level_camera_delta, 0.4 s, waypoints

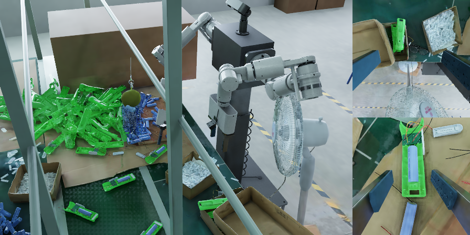R -68 1245 1567, -24 81 -54, -80 16 58, 58. L 173 924 1180, -3 100 -1, -37 -1 93, 94. Camera 1289, 0 56 83, 100 0 0

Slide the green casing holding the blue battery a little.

R500519500500499500500 L500500500500500500500
